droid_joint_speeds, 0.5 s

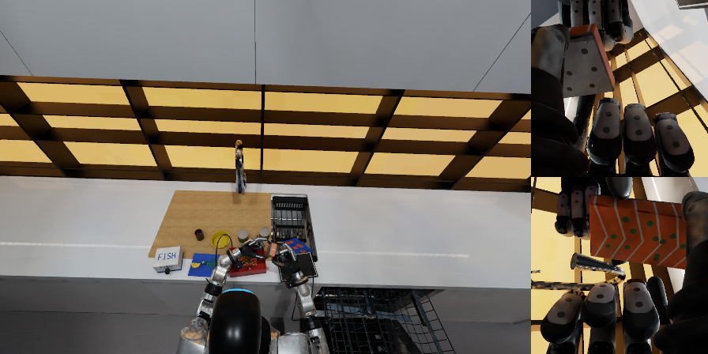R joints -1 -29 8 -12 33 -21 10, 292 -99 195, 8 90 43, -94 21 -26, 57, tips -11 -60 143, -10 -132 145, 3 -82 91, 19 -84 92, 32 -91 85. L joints -34 9 -11 6 1 -8 -38, 309 -70 174, -41 -91 -2, 86 -39 32, 43, tips -5 75 140, -5 132 141, 6 89 85, 19 95 84, 32 100 78. Camera -66 -42 963, 71 -1 -71, 1 -100 3

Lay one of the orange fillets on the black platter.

[-0.05, 0.02, 0.06, -0.07, -0.06, 0.08, -0.10, 0.25, 0.000, 0.000, 0.000, 0.000, 0.000, 0.000, 0.000, 0.000, 0.000, 0.000, 0.000, 0.000, 0.000, 0.000, 0.000, 0.00, 0.00, 0.00, 0.01, 0.00, 0.00, 0.00, 0.65, 0.000, 0.000, 0.000, 0.000, 0.000, 0.000, 0.000, 0.000, 0.000, 0.000, 0.000, 0.000, 0.000, 0.000, 0.000]
